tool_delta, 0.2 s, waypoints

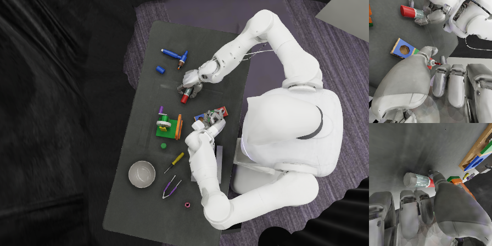R 14 1389 454, -14 94 -31, 91 0 -41, 41, tips -53 -64 200, -52 -114 198, -28 -72 101, -7 -73 95, 13 -82 86. L 137 1266 324, -11 33 94, 98 -11 15, 18, tips -45 76 193, -45 102 192, -26 75 101, -7 77 96, 12 80 85. Camera 1402, 0 98 21, 100 0 0

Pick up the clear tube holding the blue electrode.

R500500500500500500493t501497499i501502500m500500500 L500500500500500500502t500501500i500500500m500500500
